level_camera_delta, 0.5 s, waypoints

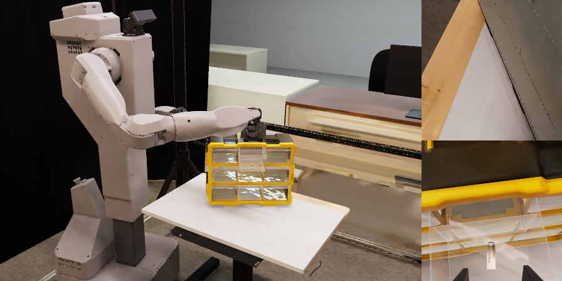R 185 620 1708, 11 68 73, 99 0 -15, 33. L 3 749 2023, 75 60 -26, -32 0 -95, 89. Camera 988, 0 34 94, 100 0 0

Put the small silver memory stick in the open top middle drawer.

R499487481501500500501 L500500500
